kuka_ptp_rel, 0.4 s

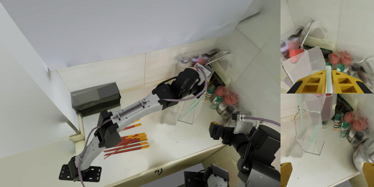R joints -24 29 58 -63 -19 -12, 175 -325 280, 84 0 -54, -1 -100 -1, 94. L joints -58 134 139 -20 -6 -4, 368 -252 323, 60 -76 -26, -78 -62 3, 5. Camera -98 12 875, 56 3 -83, 6 -100 0

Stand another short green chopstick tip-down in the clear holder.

L: PTP_REL {A1 -0.09, A2 1.28, A3 -0.14, A4 1.40, A5 -0.31, A6 -0.17}
L: GRIP(0.0)
